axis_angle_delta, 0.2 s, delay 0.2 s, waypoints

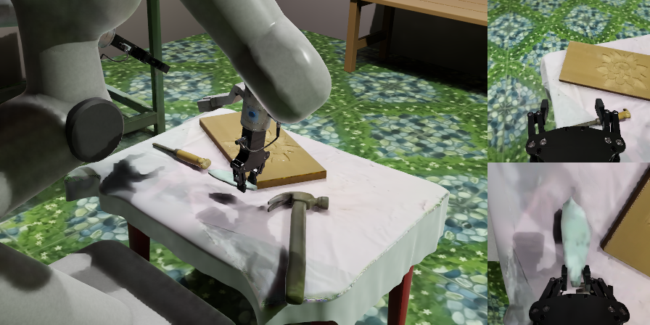R 315 -103 51, -1 14 -99, 100 6 0, 23. L 355 237 206, 80 -11 -60, -14 -99 -1, 69. Camera -418 -835 657, 62 62 -48, 71 -70 1

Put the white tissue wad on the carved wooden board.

right position: 0.3 -0.8 0.7; rotation: -0.15 0.11 -0.98 0.6; gripper: 1.6
